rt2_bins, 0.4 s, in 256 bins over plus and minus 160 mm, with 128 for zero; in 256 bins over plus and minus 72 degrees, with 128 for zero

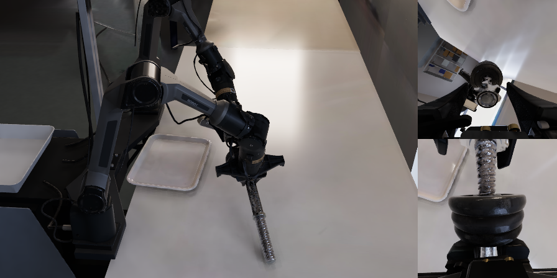R 339 -137 84, -2 44 -90, 97 23 9, 22. L 304 -34 135, 26 -88 -41, 76 44 -47, 78. Camera 327 -1155 841, -7 84 -53, 100 8 0

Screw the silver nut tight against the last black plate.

0 128 128 128 128 128 128 255 128 128 128 121 161 139 55
